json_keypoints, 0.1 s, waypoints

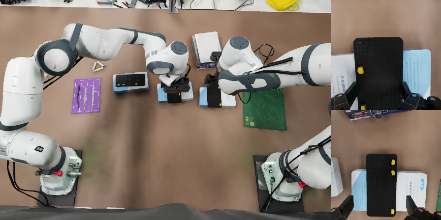R 382 -226 107, 0 0 -100, 1 -100 0, 88. L 394 -6 38, -3 3 -100, -7 100 3, 74. Camera -150 25 1118, 36 1 -93, 3 -100 0
{"right": {"points": [381.1, -226.3, 226.7, 381.0, -172.0, 106.9, 382.2, -279.6, 106.5]}, "left": {"points": [397.0, -9.2, 157.5, 390.4, 41.0, 38.9, 396.9, -53.2, 36.3]}}

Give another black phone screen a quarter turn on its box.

{"right": {"points": [382.2, -226.5, 226.8, 381.4, -171.8, 107.1, 382.1, -279.6, 106.4]}, "left": {"points": [398.8, -22.6, 153.8, 396.1, 18.8, 33.7, 401.3, -64.7, 33.9]}}
